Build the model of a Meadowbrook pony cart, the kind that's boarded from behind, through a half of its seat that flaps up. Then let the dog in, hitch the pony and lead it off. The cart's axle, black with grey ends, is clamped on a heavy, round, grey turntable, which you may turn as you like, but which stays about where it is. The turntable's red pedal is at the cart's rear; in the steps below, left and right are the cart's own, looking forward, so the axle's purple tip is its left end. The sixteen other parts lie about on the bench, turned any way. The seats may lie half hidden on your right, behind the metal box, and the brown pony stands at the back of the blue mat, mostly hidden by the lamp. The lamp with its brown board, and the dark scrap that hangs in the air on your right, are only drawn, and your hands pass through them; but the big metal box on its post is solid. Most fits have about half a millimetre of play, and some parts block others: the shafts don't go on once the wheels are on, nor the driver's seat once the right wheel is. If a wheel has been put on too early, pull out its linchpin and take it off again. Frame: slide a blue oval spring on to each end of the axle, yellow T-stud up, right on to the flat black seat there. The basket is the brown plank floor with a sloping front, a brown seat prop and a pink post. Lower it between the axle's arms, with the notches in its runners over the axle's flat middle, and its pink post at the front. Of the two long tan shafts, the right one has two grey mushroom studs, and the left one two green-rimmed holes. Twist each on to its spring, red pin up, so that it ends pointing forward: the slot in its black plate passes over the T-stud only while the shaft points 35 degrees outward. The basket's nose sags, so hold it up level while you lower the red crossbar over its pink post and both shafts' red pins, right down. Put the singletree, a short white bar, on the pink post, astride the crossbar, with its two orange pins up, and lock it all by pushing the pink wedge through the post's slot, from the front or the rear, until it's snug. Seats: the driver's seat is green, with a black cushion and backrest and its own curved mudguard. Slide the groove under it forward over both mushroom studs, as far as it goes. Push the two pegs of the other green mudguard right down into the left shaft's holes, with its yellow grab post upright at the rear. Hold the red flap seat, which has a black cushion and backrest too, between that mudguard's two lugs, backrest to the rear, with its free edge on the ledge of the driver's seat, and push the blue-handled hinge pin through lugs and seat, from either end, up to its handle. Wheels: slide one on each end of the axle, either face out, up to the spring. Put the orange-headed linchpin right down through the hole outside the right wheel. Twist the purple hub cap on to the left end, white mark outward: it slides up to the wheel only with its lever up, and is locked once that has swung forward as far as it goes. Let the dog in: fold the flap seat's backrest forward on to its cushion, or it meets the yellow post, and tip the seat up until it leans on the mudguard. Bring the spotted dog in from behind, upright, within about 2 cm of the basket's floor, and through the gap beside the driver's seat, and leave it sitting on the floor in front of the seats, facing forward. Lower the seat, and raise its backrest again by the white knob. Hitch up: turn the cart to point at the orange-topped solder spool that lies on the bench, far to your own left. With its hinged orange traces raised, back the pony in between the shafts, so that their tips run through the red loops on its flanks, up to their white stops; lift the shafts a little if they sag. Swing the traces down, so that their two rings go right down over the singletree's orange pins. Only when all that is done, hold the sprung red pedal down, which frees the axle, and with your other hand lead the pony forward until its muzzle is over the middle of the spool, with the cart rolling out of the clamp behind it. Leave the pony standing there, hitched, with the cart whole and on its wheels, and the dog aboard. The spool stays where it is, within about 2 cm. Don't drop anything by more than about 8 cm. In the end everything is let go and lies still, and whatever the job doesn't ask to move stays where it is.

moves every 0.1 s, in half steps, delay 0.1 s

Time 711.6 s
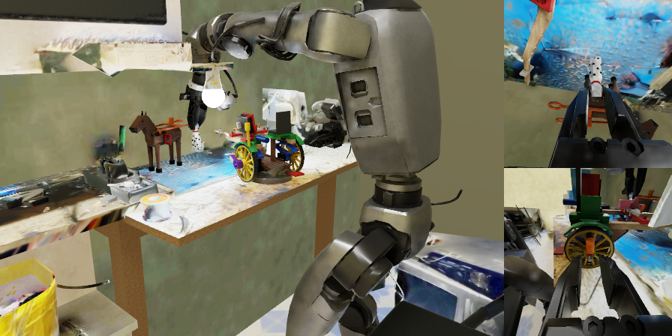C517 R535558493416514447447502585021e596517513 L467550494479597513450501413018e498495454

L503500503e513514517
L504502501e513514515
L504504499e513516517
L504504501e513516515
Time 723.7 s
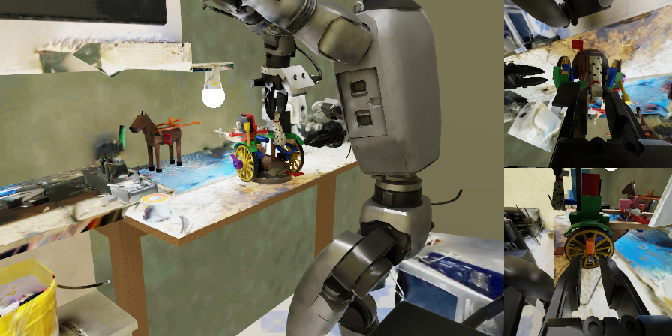C517 R535558493416514447447502585020e596517513 L515540466499598521416511446018e494476420

L508524500
L508522500
L508520500
L508518500
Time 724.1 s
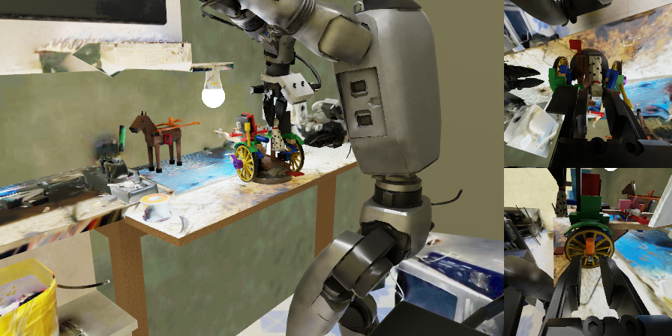C517 R535558493416514447447502585020e596517513 L514543467498597522417510446018e493477422

L509516498
L509514498
L511512498
L511512498
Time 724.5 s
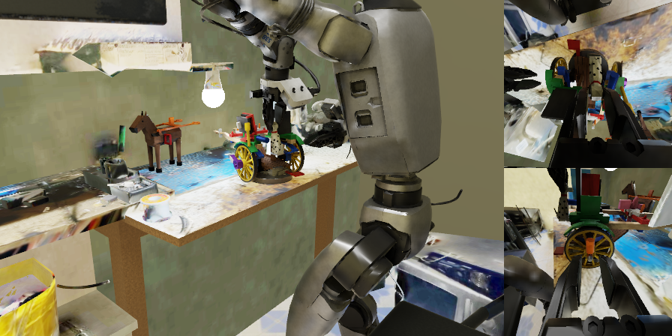C517 R535558493416514447447502585020e596517513 L514545467497597522417510446018e492478423

L511512498500506500490
L511512498
L511512498
L511512496
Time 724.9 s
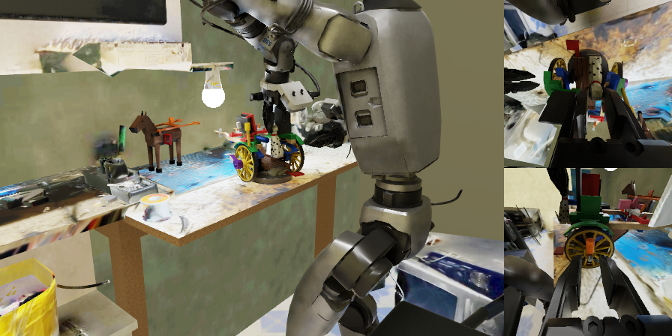C517 R535558493416514447447502585020e596517513 L514546467497597522416509446018e492479424

L511512496
L513512499
L513512499
L511510498e494518501
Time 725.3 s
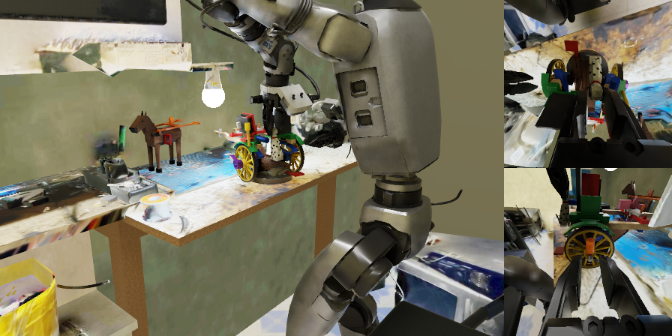C517 R535558493416514447447502585020e596517513 L514548467497597522416509446018e492480424

L511510498e494520499
L510508500502506498490
L510504502504506501490
L510502502
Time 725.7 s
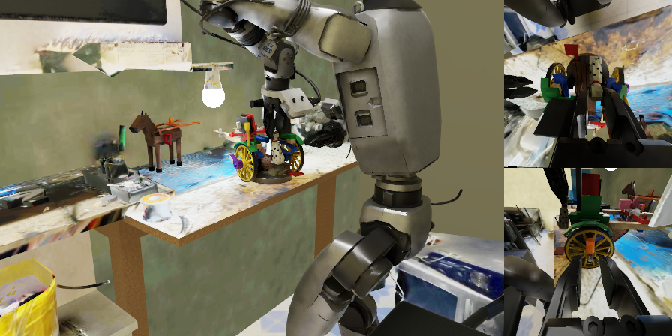C517 R535558493416514447447502585020e596517513 L514549467497598522416509447018e491482424

L510502500
L513502499
L513502499501506496490
L513502499501506496490
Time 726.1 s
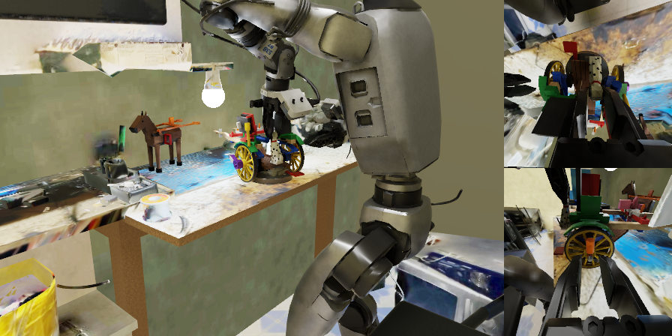C517 R535558493416514447447502585020e596517513 L514550467496597523416509446018e491482424

L513502499501506496490
L513502499
L511502498
L511502498
L511502498
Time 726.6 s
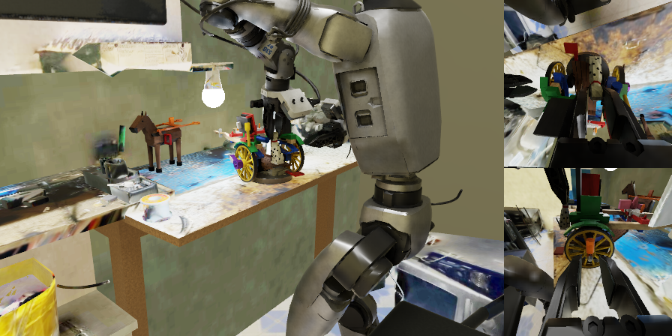C517 R535558493416514447447502585020e596517513 L514550467497597523416510447018e491482424

L513502499
L513502499
L508500500
L508500500
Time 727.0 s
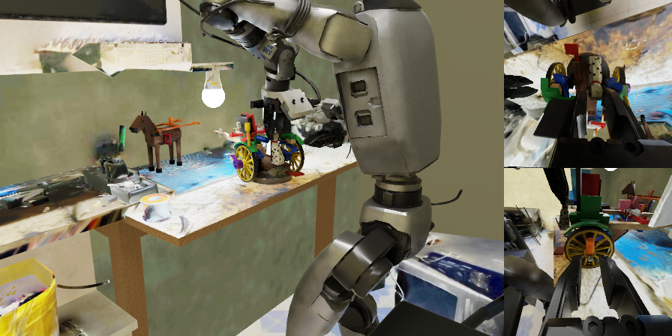C517 R535558493416514447447502585020e596517513 L514550467497597523416510447018e491483424

L508500500
L508500500
L508500500
L508500500
L506500499
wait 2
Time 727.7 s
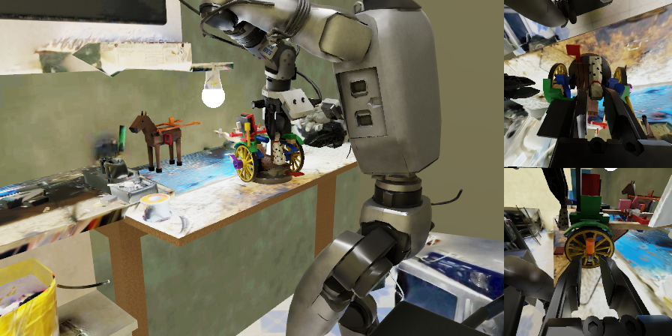C517 R535558493416514447447502585020e596517513 L515550467498597523415511448018e491483425

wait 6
L496500509
L490498516500498500490
L485500523
L482498527
L482498529
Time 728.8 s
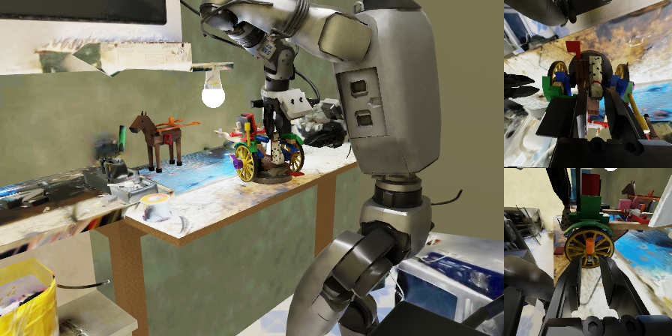C517 R535558493416514447447502585020e596517513 L514550469498597523415510449018e491483426

L482498529
L481498531
L481498531
L482498529
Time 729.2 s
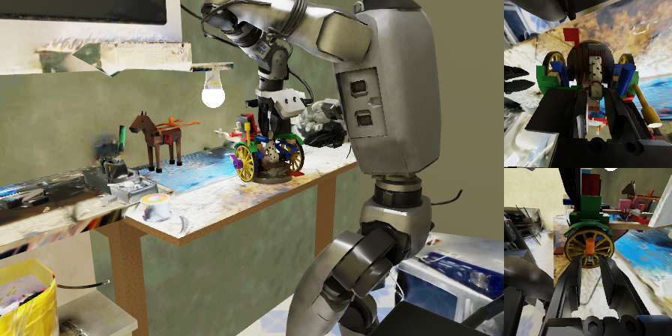C517 R535558493416514447447502585020e596517513 L511550474498597522414510449018e491483430

L482498527
L487498522
L488496520
L488496520
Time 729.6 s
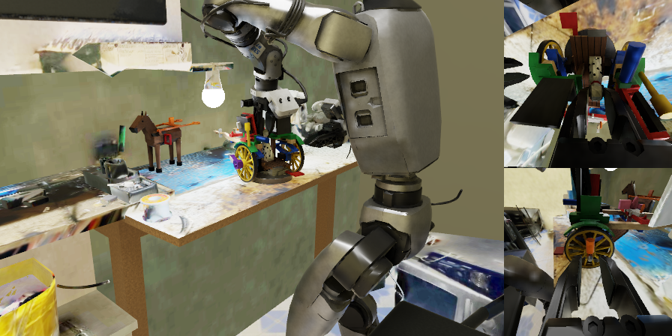C517 R535558493416514447447502585020e596517513 L509551478498597522414510449018e491483432

L488496520
L488496520
L490496518
L490496518
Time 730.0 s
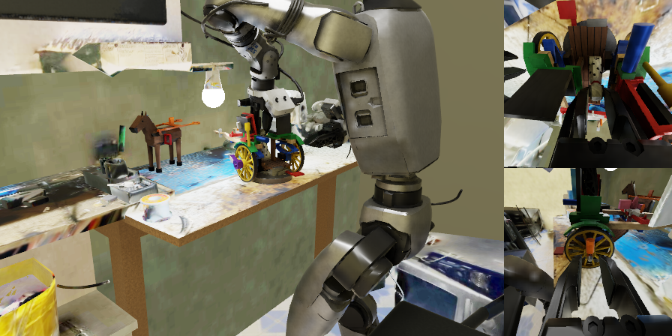C517 R535558493416514447447502585020e596517513 L507551480498597522414510449018e492483434

L490496516
L493496515
L493496513500498500490
L495498513
